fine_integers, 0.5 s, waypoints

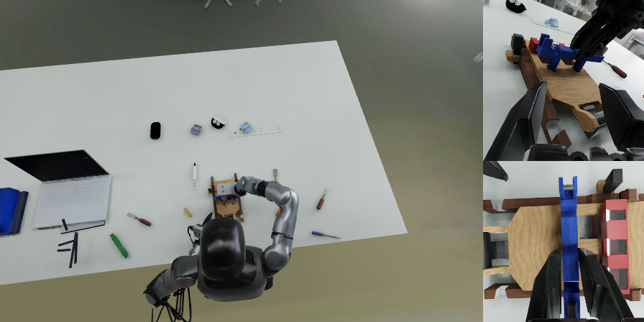R 273 9 65, -5 49 -87, 100 4 -3, 14. L 188 64 65, 88 -47 -7, -42 -83 36, 48. Camera 24 -35 1083, 38 -3 -93, -7 -100 0
27294,866,6456,-18903,-19412,-4629,1436,18776,6375,6499,19529,-1236,16531,4836

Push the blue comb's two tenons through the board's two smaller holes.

27333,785,5056,-18947,-19393,-4532,0,18801,6382,6483,19542,-1221,16525,4972
